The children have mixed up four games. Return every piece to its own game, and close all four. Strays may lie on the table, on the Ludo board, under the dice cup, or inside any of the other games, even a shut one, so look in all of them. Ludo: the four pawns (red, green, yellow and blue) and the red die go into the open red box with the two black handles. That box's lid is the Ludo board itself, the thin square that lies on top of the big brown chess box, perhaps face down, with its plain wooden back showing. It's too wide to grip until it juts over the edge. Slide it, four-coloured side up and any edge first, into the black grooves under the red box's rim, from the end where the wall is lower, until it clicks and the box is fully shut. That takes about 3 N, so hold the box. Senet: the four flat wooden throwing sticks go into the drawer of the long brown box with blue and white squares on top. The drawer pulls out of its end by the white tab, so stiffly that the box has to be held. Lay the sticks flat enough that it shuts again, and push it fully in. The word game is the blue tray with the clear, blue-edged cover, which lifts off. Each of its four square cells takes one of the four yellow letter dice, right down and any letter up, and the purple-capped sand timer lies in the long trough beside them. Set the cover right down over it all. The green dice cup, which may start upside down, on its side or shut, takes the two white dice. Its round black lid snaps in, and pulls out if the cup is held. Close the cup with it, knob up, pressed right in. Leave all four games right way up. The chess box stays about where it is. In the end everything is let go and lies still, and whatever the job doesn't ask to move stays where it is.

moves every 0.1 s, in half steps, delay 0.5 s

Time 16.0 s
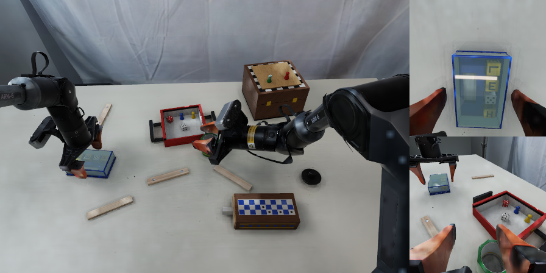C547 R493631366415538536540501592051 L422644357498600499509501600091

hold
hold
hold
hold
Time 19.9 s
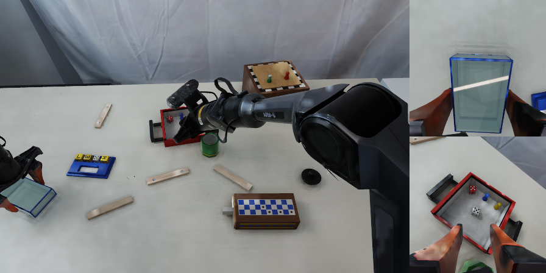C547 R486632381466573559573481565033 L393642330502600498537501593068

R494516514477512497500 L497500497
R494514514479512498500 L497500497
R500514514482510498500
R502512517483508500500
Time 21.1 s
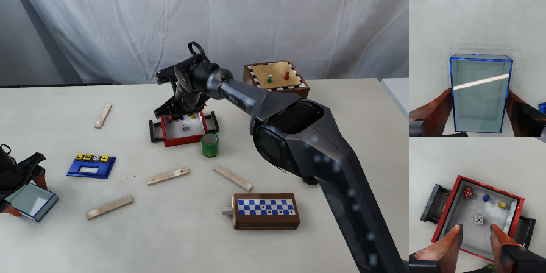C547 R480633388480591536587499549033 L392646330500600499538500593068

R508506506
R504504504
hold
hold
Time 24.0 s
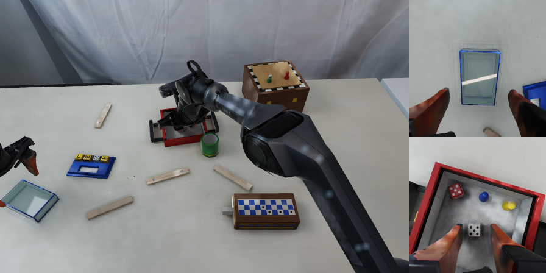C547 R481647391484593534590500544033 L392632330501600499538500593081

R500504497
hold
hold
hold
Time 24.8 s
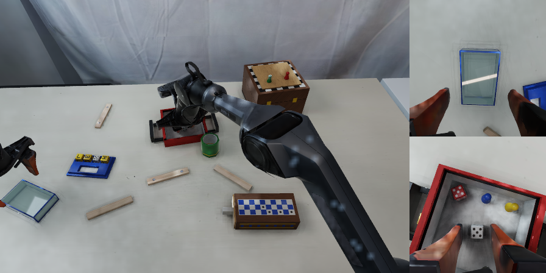C547 R480648391483592535590500544033 L392632330501600499538500593081

R500500500500500500486
R500500500500500500486
R500500500500500500486
hold
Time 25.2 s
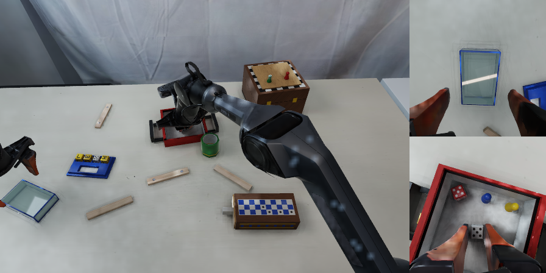C547 R480648391483592535590500544016 L392632330501600499538500593081

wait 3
R503470497 L519500518498500504460
R507440493499502499490 L539500532495500510460
R507430490 L546500537495498510465
R523426475493506498490 L551502540495496513484
R538432459490510498490 L554504540495494515495
R553442442485512495490 L558504544495494515500
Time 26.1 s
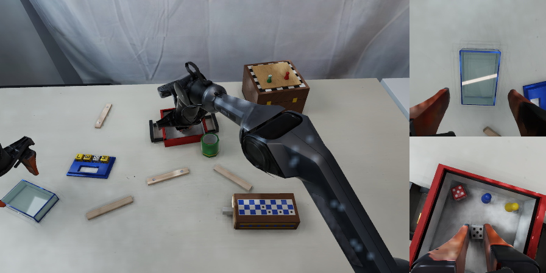C547 R480648391483592535590500544015 L392632330500600500538500593074

R544462456487510495490 L543506531497496511500
R549470453487512495490 L542506532500494511500
R557472446487514495490 L547506535500492514500
R565470438485518495490 L554504543502490517500
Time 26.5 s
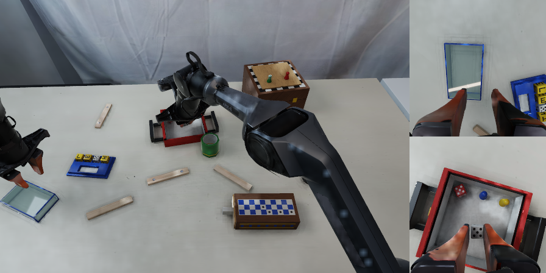C547 R482640389485593533590499543015 L399631336494600499537504593033

R552472456489514497490 L543504531501492513500
R542490466493512498490 L546504534505490514500
R536506471493510498490 L549504537508488514500
R532512475494508500490 L550504538508488514500
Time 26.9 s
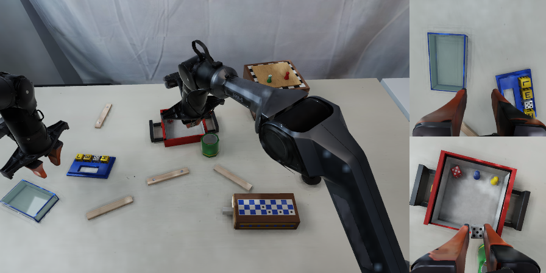C547 R488634380489595528592499539015 L406631343486599498535507594033

R524506485497508500490 L542504529505490511500
R514496495 L533506524505490509500
R507490502 L529506519505490509500
R505488506 L526506516505492509500
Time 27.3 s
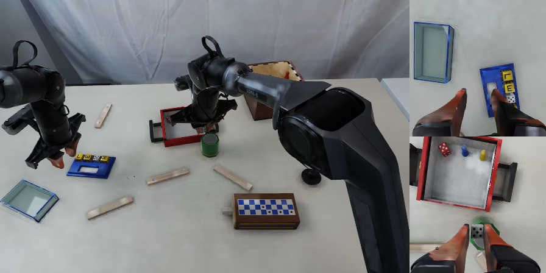C547 R495632372493597522595499532015 L414631350478598500530506595033

R505488506 L522506512504494507500
R504488504 L518506510503496506500
R504488504 L517506509501496504500
R506490503 L517506509501496504500
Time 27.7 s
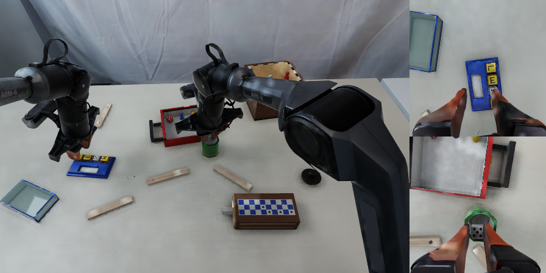C547 R498635369495598520596499529015 L420631355472596504524503597033

R506492503 L518506510503496506500
R504496502 L514506506501496504500
L510506502
L507506499
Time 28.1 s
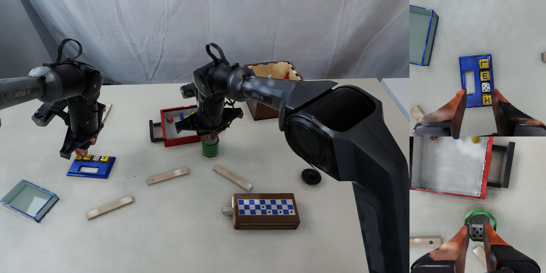C547 R498634369495598520596499529015 L423631358469595506521501598033

L506508497
L506508497
L504506499
L501504499
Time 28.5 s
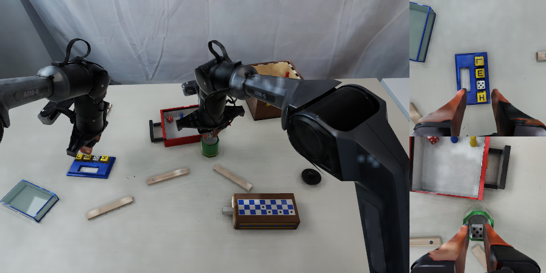C547 R499633370494598521596500528015 L425631360468594507518499598033

hold
hold
hold
R500510500500502500490
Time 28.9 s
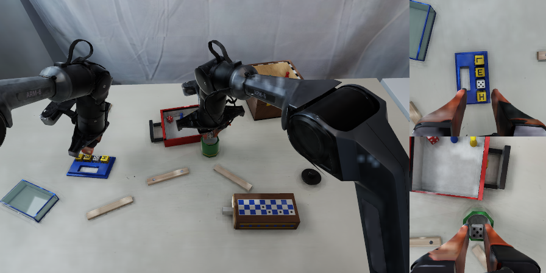C547 R499633370494598521596500528015 L426632360467594507518499598033

R503516500497504500490
R503520503497506500490
R501518504
R500522503
R500526503
R499530501
R499532501
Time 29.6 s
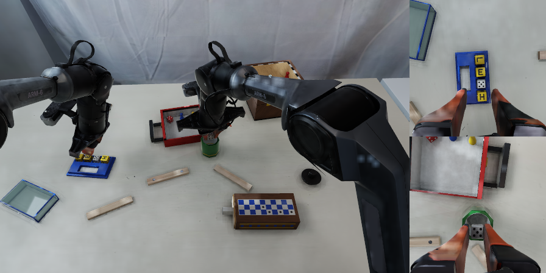C547 R499634369495598520596499528015 L426632359467594506518500598033

R499526501
R499520501
R499516501
R499514501
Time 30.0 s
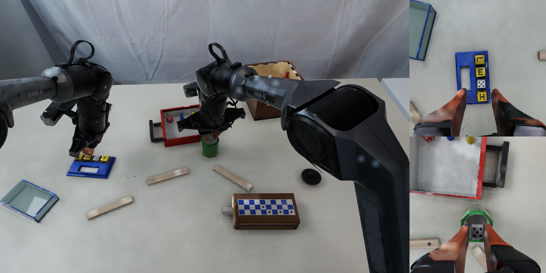C547 R499635370495598520596500526015 L426632359467594506518500598033

R499512501
R499506501
R500502500500500500514
R499500501500500500505
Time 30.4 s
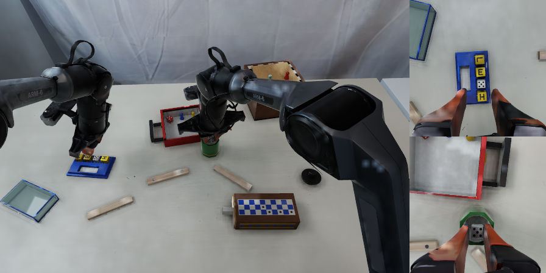C547 R499637370495598520597500526015 L426632359467594506518500598033

hold
hold
hold
hold
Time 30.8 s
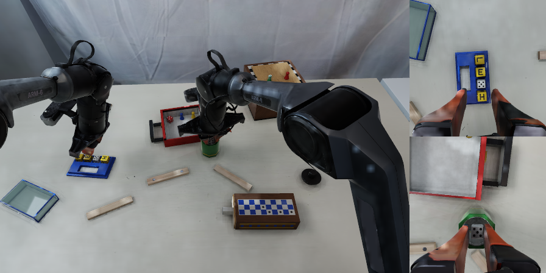C547 R500639370495598520597500526016 L426632359467594506518500598033

hold
hold
hold
hold
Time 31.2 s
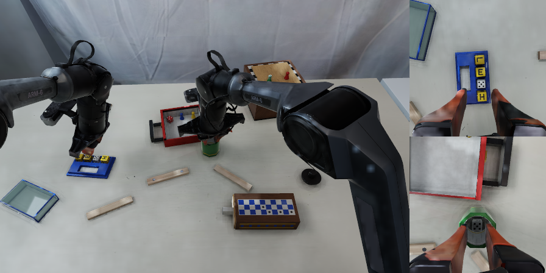C547 R500639370495598519597500526020 L426632359467594506518500598033

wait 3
R501478499 L497522503500496494500
R501460499 L496540504499490487500
R503452497 L496550507499488484500
R504460496 L494540505499490487500
R503460497 L494532503500492492500
R501462499 L496526501500496494500
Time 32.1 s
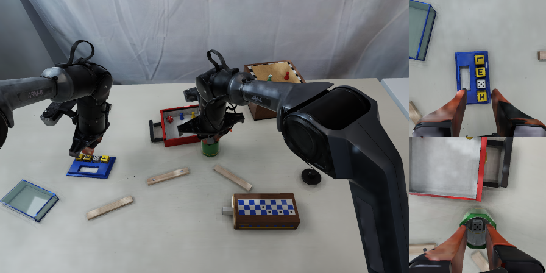C547 R499639370495598520597500526020 L426632359467594506518500598033

R501462499 L497526503500496494500
R503464497 L496524504500496494500
R503466497 L494522503502496496500
R503468497 L496520501502496496500
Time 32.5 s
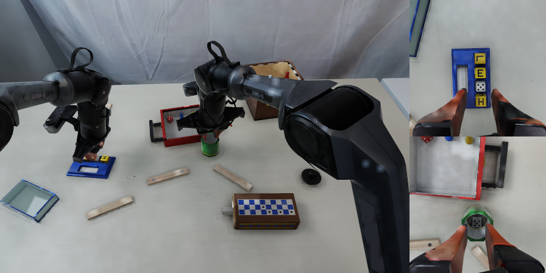C547 R499634370496598519597499525020 L425638360472596504514500599033

R501468499 L496520501502496496500
R501470499 L494518503502496496500
R503476497 L496512501502496496500
R502482496 L496508501
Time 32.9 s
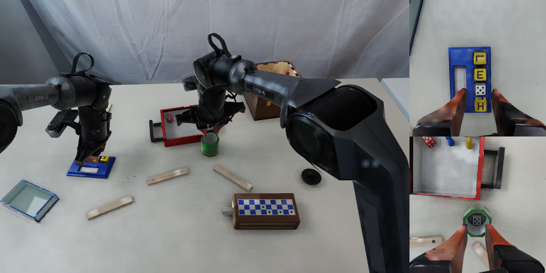C547 R499630370496598519597499525020 L425642360473596503514500599033

R502484496 L497506500
R502486496 L497504500
R502486496 L497504500
R500488497 L497504500
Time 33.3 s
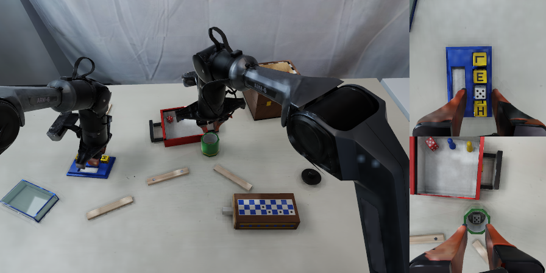C547 R499627370496598519597499525020 L425645361474596504513500599033

R501490499
R501496499
hold
hold
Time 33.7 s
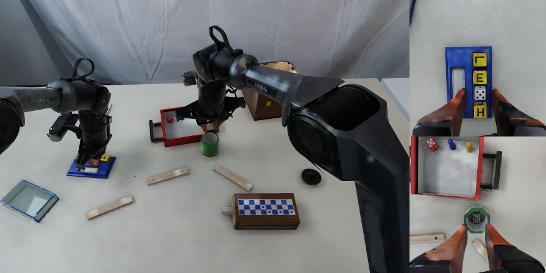C547 R499627370496598520597499525020 L425645361474596504513500599033

hold
hold
L500500500500500500467
L500500500500500500467
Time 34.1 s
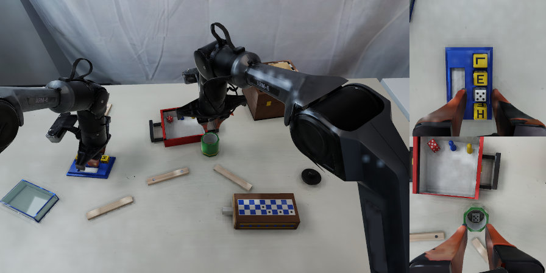C547 R500625370496598520597499525020 L424645361475597504512499599033

L500500500500500500483
L500500500500500500486
L500500500500500500486
L500500500500500500486
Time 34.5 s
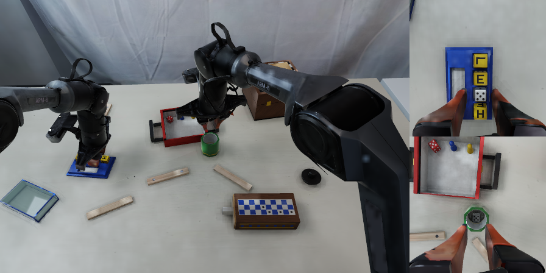C547 R500625370495598520597499525020 L424645361475597504512499599025

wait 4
R521492519501502501506 L503472500
R544482538506504503506 L506442500
R547480541506506503500 L506434500500502500490
R551474548507506504500 L521438502500514500490
R551470554510504505500 L537452504499526501490
R554468557510504505500 L545460504497532500490
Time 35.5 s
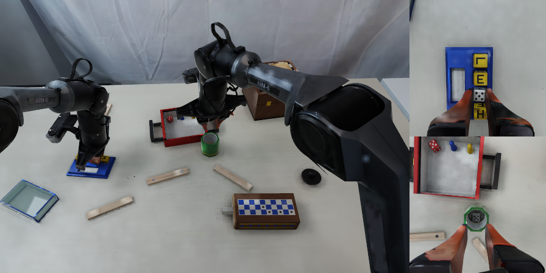C547 R500625370495598520597499525021 L424645360475597504512499599015

R556468560513504505500 L552468506499536499490
R558470558513504505500 L554474507499538499490
R556474557511504503500 L554478507500536500490
R555472561514504503500 L554480507500536500490
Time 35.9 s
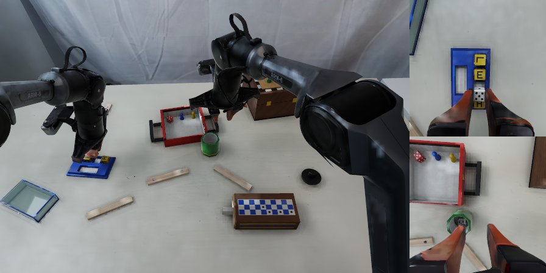C547 R508623377495597522598500522025 L425638361475597503513500599015

R556474562514504503500 L554482507500538500490
R556482560513504502500 L552482506500536500490
R558484561513502502500 L554484507500536500490
R556482562514502500500 L556484507500538500490
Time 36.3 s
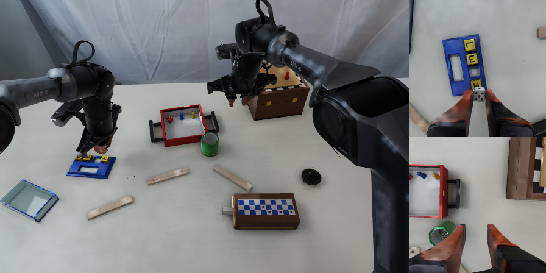C547 R519618386493596527598501519025 L432635361477597506530501595015

R556480562514502500500 L555486506500538500490
R556480562517502500500 L558488506500540500490
R558480561517502500500 L562488507500540500490
R547486552514500500500 L556488507501536499490
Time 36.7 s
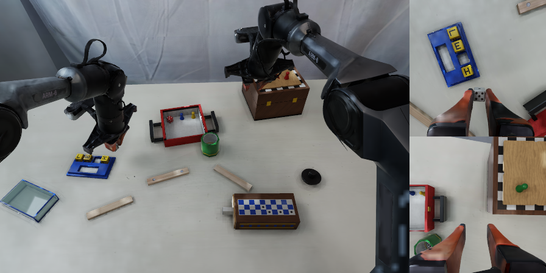C547 R529613395493594534599502516025 L439634362479597510547501589015

R526492536510500499500 L562486507501540499490
R506500521 L569486509503544500490
R497504514 L579486511503550500490
R495506510 L585484511504552499490
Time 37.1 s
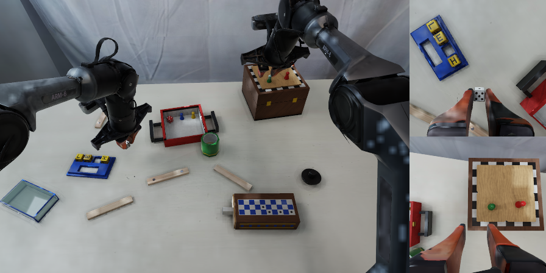C547 R539609404493591541599501515025 L447633363482597513563501578015

R495506510 L585484511504554499490
R497504508 L585484511506554500490
R496502507 L586484509507554502490
R496500504 L586482509507552502490
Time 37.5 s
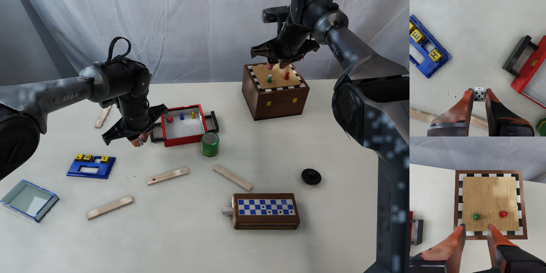C547 R544607409494589545599500514025 L456632364485597517577501564015

R496498501 L587482508508552500490
L587482508508552500490
L587482508510552499490
L587480508510552499490
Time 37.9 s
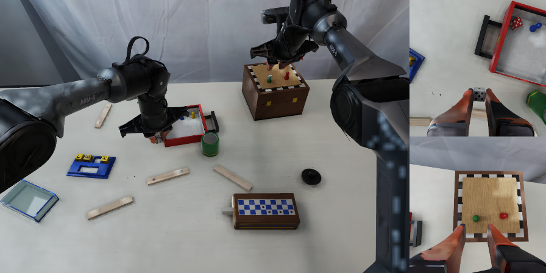C547 R544608409494589545599500514025 L467631365491597521592500540015

L563482506510538499490
L559484507510532499490
L556486507510530499490
L556486507510530499490
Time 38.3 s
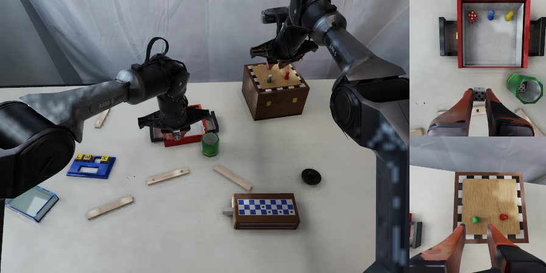C547 R544608410494589546599500514025 L480630367497597525599500514015

L548484504507526499490
L538492502507520499490
L530498502506516497490
L525504501506512497490
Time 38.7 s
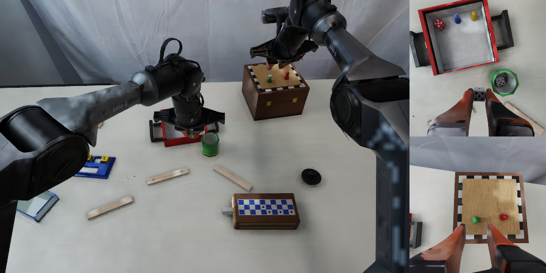C547 R544608410494589546599500514025 L489629368502596528600499494015

L525506501506512497490
L524508499504512499490
L523510498503512500490
L520508498503510500490
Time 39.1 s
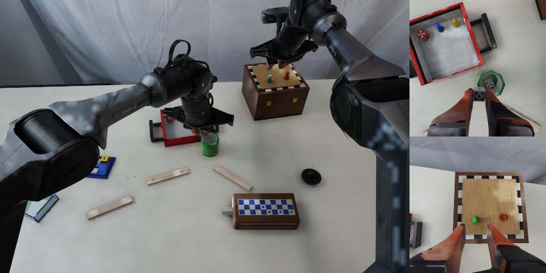C547 R544608410494589546599500514025 L494629369505595530599500483015

L517500498504508499490
L516494499504506499490
L514492498504506499490
L514492498503506500490
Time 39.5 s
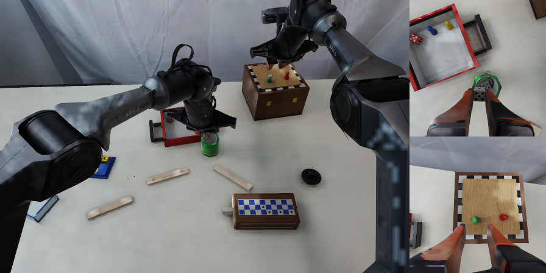C547 R544608410494589546599500514025 L496631370507595531598499480015

L514492498501506499490
L511492497
L507492499
L504494502
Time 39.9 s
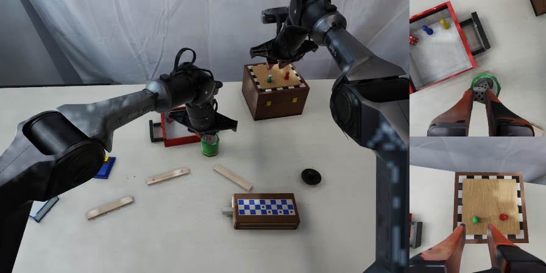C547 R544608410494589546599500514025 L496633370507595531598499478015

L503494503
hold
hold
hold
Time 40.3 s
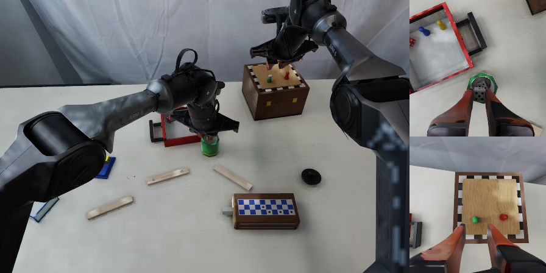C547 R544608410494589546599500514025 L498633370508595532597500476015

hold
hold
hold
L500510500
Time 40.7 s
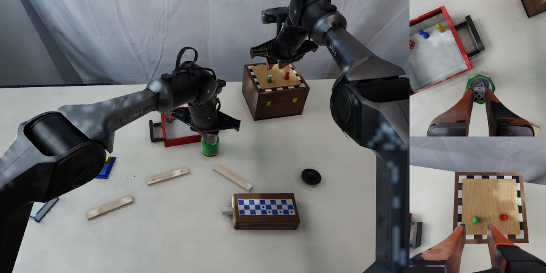C547 R544608410494589546599500514025 L498632370509594532597499475015

L503516503
L503520506
L503520506
L504518504
L504516504503498497490
L501518504
L500516503
L500510500
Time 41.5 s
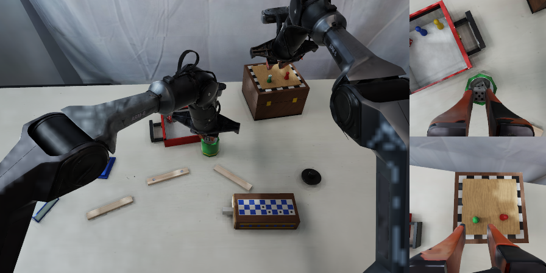C547 R544608410494589546599500514025 L498634370508595531597500476015

L500506500
L500504500
L500504500
L500504500
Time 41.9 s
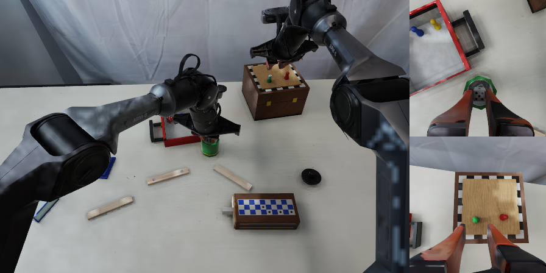C547 R544608410494589546599500514025 L499636370509594532597499475015

L501504501501498499514
L501502501501500499505
hold
hold
hold
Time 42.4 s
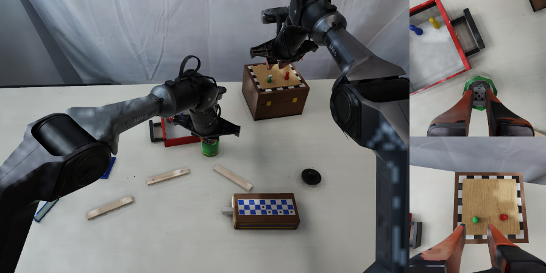C547 R544608410494589546599500514025 L499637370509595531597499476015

hold
hold
hold
hold
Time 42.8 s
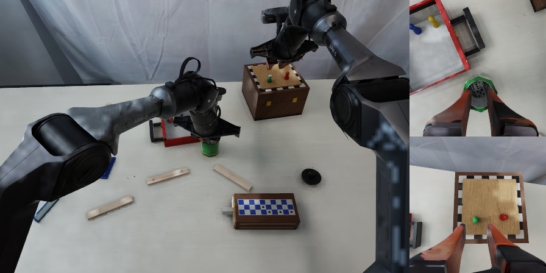C547 R544608410494589546599500514025 L499638370509594532597498476020

hold
hold
R498522507500492500500 L500476500
R495538513500486500500 L499460499
